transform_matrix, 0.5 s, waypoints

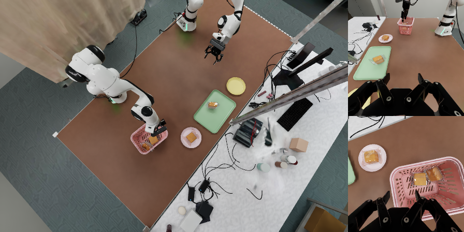R 523 -518 182, 21 -8 -97, -34 -94 0, 81. L 475 174 274, 1 -67 -74, -100 -2 1, 89. Camera 724 -554 1405, -14 16 -98, 75 66 0
right matrix: 0.916 -0.342 0.211 0.523 -0.333 -0.940 -0.076 -0.518 0.224 -0.001 -0.975 0.182; gripper: 0.081
left matrix: 0.018 -1.000 0.007 0.475 -0.739 -0.018 -0.674 0.174 0.674 0.007 -0.739 0.274; gripper: 0.089

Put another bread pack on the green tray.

right matrix: 0.892 -0.419 0.170 0.485 -0.411 -0.908 -0.081 -0.600 0.188 0.003 -0.982 0.178; gripper: 0.089
